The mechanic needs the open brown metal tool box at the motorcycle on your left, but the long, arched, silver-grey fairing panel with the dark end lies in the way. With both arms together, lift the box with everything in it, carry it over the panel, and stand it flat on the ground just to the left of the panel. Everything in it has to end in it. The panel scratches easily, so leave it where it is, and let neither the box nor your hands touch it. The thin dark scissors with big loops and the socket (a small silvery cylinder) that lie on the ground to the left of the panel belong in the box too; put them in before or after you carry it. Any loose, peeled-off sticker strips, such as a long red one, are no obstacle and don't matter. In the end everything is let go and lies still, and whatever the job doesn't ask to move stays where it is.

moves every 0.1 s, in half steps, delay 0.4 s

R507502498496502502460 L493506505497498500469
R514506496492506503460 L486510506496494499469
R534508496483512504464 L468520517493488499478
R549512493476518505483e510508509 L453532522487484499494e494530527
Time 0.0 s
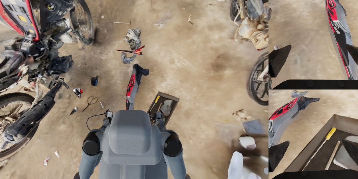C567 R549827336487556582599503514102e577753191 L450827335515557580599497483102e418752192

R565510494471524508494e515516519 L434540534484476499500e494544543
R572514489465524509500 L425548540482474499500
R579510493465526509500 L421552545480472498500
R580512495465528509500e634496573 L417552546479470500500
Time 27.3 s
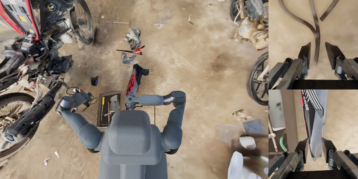C567 R488831342492599509600508500027e583739329 L363877356481598498578514439029e382724313

L500500500
L501498499
L504494498
L503494500
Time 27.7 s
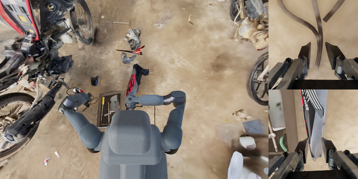C567 R488831342492599509600508500027e583739329 L362880357481598498578514439029e384727315

hold
hold
hold
L500502500500500500494
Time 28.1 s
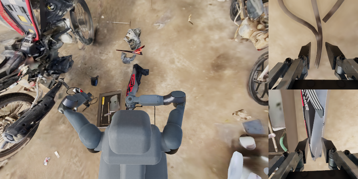C567 R488831342492599509600508500027e583739329 L362879357481598498578514439029e384726315

L500506500500500500494
L500506500500500500474
L501504501500500500477
L501502501501500499488
L501500501501500499491
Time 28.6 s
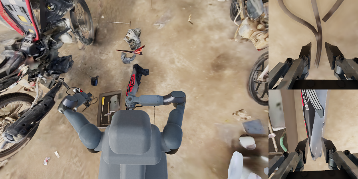C567 R488831342492599509600508500027e583739329 L362878357481598498578514439027e384726314

L501500501500500500491
L503502500500500500491
L504488501
L506476503
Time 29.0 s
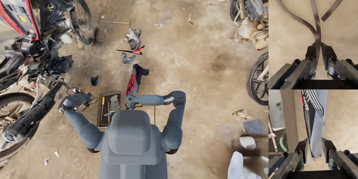C567 R488831342492599509600508500027e583739329 L362879356480598498578514439011e384726314

L507452504
L509434502
L510444504
L513462504e494460503
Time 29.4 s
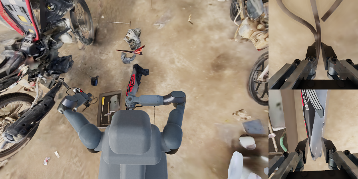C567 R488831342492599509600508500027e583739329 L362878356481598498578514439011e384725314

L510482501e503476508
L503494503
hold
hold
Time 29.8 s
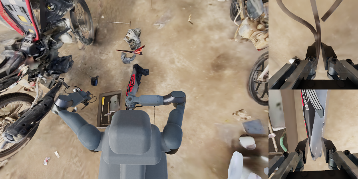C567 R488831342492599509600508500027e583739329 L363868357480598498578515439011e378716312

hold
hold
hold
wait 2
L500486500500498500491
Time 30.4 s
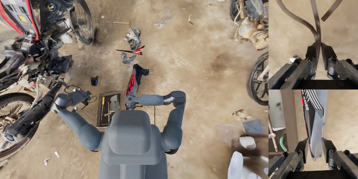C567 R488831342492599509600508500027e583739329 L364865356480598498578514439011e379713313

L500470500500494500491
L508436500500486497491
L518412498500480494491
L547410499500476494491e480432477
L571418497498474493491e499426499
L600442488498478493491
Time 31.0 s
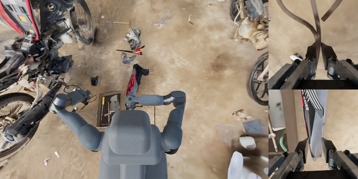C567 R488831342492599509600508500027e583739329 L364863357480598497579514440011e378711312

L612462483500476494491
L630484472497478494491
L630494475497480494491e530486535
L639500475498480493491e536492541
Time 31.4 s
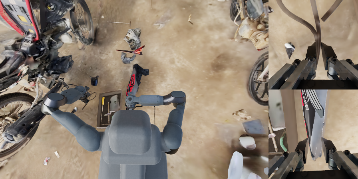C567 R488831342492599509600508500027e583739329 L374845355486599493591510459011e375698309

L632498477498480496491
L633498475497480494491
L638500476498480493491
L623512477498480493491
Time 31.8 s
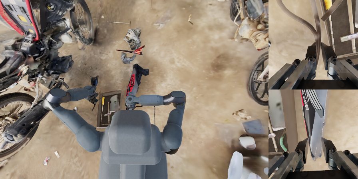C567 R488831342492599509600508500027e583739329 L400841351491599490597506477011e380692314

L612524478497480494491
L581550482497488497491
L560570487498496496491
L528590493e516590509
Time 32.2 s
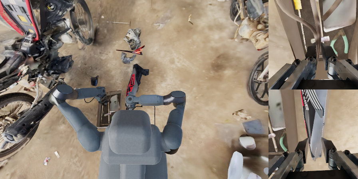C567 R488831342492599509600508500027e583739329 L426841347497599488600503494011e387694322

L511600497e511600499
L501584499
L501564499
L500540506
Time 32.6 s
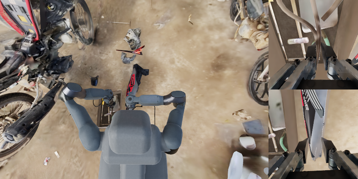C567 R488831342492599509600508500027e583739329 L441850345500599487600500502011e395702329

L499528501e500532492
L500514503501500501519e491524489
L500504500500498500519
L501498501500500500515
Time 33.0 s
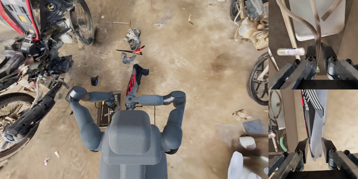C567 R488831342492599509600508500027e583739329 L443867344501599486600500503011e398717329

hold
hold
hold
hold
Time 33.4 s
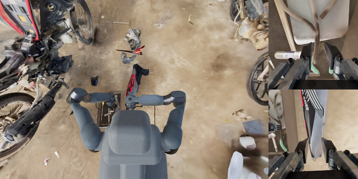C567 R488831342492599509600508500027e583739329 L443871344500599487600500503026e398721328

L501486501
L501474501
L501444501
L503418500
L506392500e443448465
L507378498e438448455
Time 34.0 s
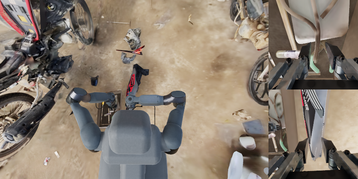C567 R488831342492599509600508500027e583739329 L442869344500599487600501502028e397719328

L513386501
L513400504
L507432501
L506456500e481488480
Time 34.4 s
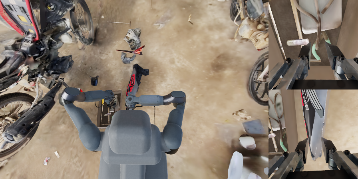C567 R488831342492599509600508500027e583739329 L441854344498599486600502502028e390712324

L503480497e488500486
L504494498
L504500496
L503502497
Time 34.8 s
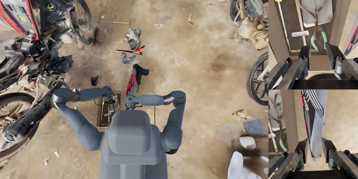C567 R488831342492599509600508500027e583739329 L442834345499599487600501503028e383702318

hold
hold
hold
hold
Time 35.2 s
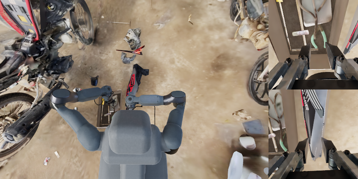C567 R488831342492599509600508500027e583739329 L442832345500599487600501503028e381702317

hold
hold
hold
hold
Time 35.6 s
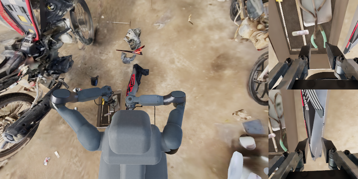C567 R488831342492599509600508500027e583739329 L442832344500599487600501503028e381702317

hold
hold
hold
hold
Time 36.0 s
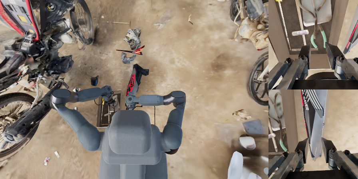C567 R488831342492599509600508500027e583739329 L442832344500599487600500503028e381702317

hold
hold
hold
hold
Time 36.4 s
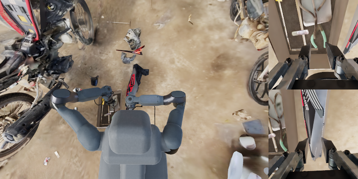C567 R488831342492599509600508500027e583739329 L442832344500599487600500503028e381702317

done
